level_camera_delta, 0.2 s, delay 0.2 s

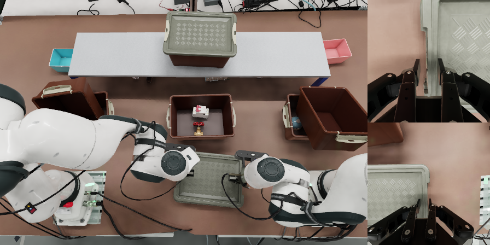R 221 973 65, -1 100 -2, 99 1 -12, 29. L -50 967 99, -1 100 2, 99 2 -11, 29. Camera 1036, -2 95 32, 100 3 0

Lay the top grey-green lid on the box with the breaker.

R501501504502499499501 L504505496498499498499
